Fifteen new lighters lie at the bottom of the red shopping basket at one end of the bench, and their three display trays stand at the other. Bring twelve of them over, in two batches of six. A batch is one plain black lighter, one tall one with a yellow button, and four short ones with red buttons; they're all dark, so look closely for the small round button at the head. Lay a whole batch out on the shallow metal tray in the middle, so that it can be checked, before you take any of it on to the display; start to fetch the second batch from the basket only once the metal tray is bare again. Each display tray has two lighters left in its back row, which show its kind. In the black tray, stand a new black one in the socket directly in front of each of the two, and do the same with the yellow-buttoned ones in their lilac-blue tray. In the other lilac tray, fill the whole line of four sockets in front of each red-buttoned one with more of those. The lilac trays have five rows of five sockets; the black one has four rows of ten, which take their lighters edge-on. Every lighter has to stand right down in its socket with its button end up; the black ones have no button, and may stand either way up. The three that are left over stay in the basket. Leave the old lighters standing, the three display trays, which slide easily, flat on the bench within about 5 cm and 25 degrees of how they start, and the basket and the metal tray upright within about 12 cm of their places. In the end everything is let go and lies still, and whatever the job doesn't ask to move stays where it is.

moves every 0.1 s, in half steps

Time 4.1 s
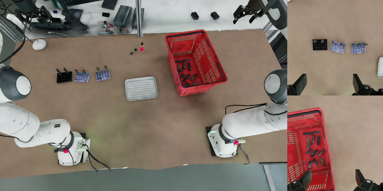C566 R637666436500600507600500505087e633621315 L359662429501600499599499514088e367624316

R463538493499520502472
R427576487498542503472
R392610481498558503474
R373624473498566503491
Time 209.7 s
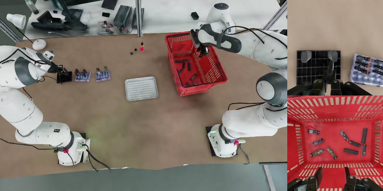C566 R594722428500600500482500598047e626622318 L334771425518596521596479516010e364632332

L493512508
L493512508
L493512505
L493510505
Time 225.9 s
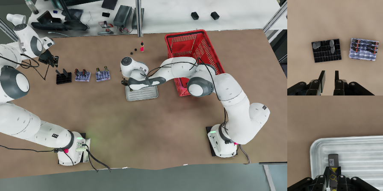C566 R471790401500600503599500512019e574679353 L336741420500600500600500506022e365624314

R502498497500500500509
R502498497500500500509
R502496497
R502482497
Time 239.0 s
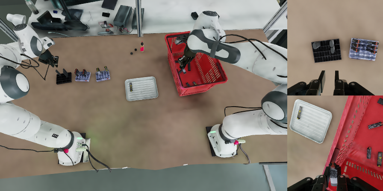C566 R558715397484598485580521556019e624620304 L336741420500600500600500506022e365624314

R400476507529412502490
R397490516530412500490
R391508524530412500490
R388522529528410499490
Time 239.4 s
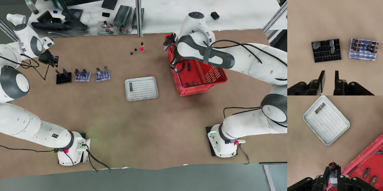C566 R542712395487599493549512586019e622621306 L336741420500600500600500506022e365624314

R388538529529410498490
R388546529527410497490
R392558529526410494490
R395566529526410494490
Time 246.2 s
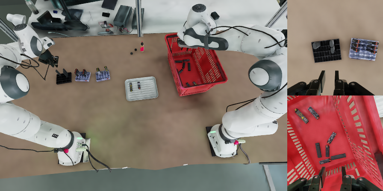C566 R573732445501600509402500518035e626629338 L336741420500600500600500506022e365624314

R553668532488502505500
R550668530489502503500
R546666528490504501500
R540654527492506502500
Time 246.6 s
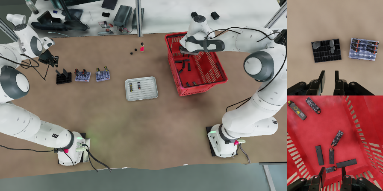C566 R581757449500600503402500520035e629636351 L336741420500600500600500506022e365624314

R534644526493508501500
R521624521496506500500
R510612519
R498592515
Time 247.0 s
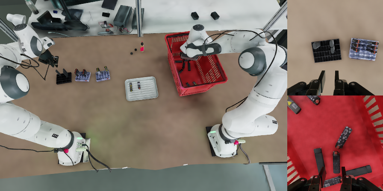C566 R586776450500600500403500522035e630645360 L336741420500600500600500506022e365624314

R495580513
R494560510
R496546511
R497528510
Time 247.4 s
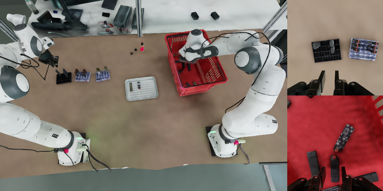C566 R585785450500600499403500522035e630650365 L336741420500600500600500506022e365624314

R499514511
R500508509
R500504509
R501506507
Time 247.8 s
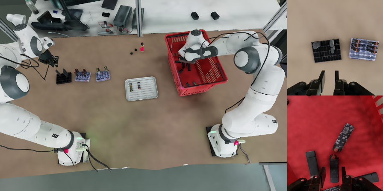C566 R585786451500600499403500522035e630650365 L336741420500600500600500506022e365624314

R501506507
R500506504
R498506503
R498504503
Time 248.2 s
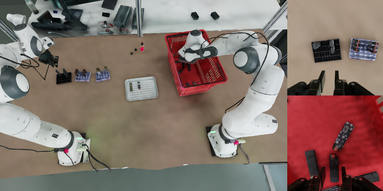C566 R585786451501600500403501523035e629651366 L336741420500600500600500506022e365624314

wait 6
R501502498
R501504498
R501506498
R499508497
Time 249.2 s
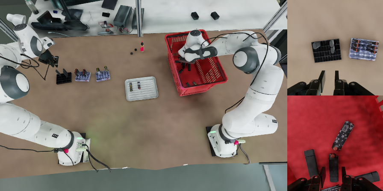C566 R585787452501600500403501523035e629651366 L336741420500600500600500506022e365624314

R499510497
R499512497
R501512498
R500512500
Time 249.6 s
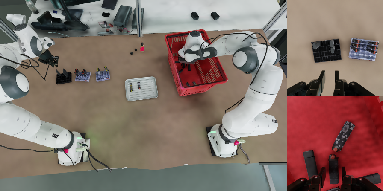C566 R585788451501600500403501523035e629652366 L336741420500600500600500506022e365624314

R500512500
R500510500
R500508500
R499508502
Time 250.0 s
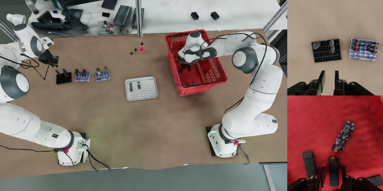C566 R585790451500600500403501523035e629653367 L336741420500600500600500506022e365624314

R499506502
R497506501
R497504501
R499502502
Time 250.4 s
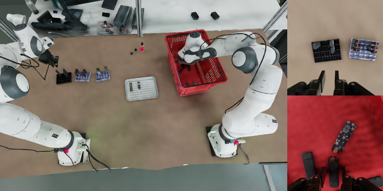C566 R585790451500600500403500523035e629653367 L336741420500600500600500506022e365624314

hold
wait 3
R498500499499500502464
R500500500499500502464
R500500500500500500466
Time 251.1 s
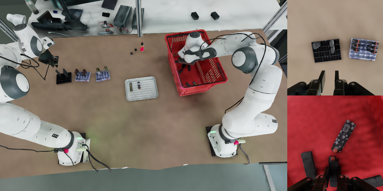C566 R585790452500600500403500523019e629653367 L336741420500600500600500506022e365624314

R500500500500500500481
R498460499500500500481
R498422499500500500481
R499394497
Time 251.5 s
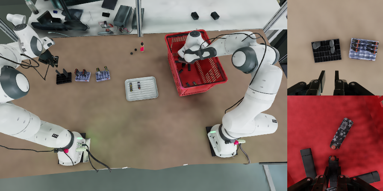C566 R584787454500600502403500523019e629652366 L336741420500600500600500506022e365624314

R505376487
R508380477
R508394473493500501490
R509418468492498502490
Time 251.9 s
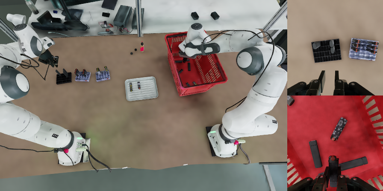C566 R584774456501600503403501524019e630646362 L336741420500600500600500506022e365624314

R507438467492496502490
R505460466492496502490
R505472466491496504490
R505480466491496504490
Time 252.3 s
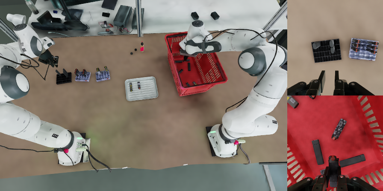C566 R584768456502600503403501525019e630644360 L336741420500600500600500506022e365624314

R505482466491496504490
R504482468492496502490
R504482468492494502490
R504482472495496502490
